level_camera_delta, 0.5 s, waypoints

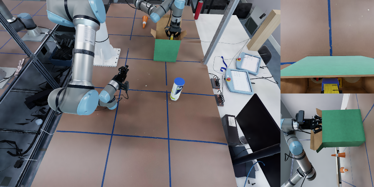R -103 787 784, 45 0 89, 0 100 0, 35. L 276 774 1128, -3 100 1, -99 -3 11, 23. Camera 995, 0 82 57, 100 0 0

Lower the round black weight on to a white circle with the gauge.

R500500500500500500501 L488502503500500500477
